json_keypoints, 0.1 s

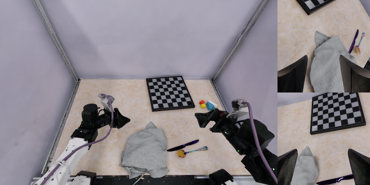R 246 -236 301, 95 18 -26, 9 -94 -33, 88. L 291 144 187, 57 -76 -31, -55 -63 54, 57. Camera -46 76 835, 62 -1 -78, 0 -100 1
{"right": {"points": [132.6, -257.9, 332.5, 241.5, -185.4, 318.5, 251.2, -287.0, 283.3]}, "left": {"points": [222.6, 235.2, 224.4, 270.2, 119.6, 208.3, 312.5, 168.4, 166.6]}}

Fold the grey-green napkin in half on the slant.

{"right": {"points": [132.6, -257.9, 332.5, 241.5, -185.4, 318.6, 251.2, -287.0, 283.4]}, "left": {"points": [229.2, 226.5, 196.4, 261.4, 107.2, 176.6, 302.4, 146.8, 133.5]}}
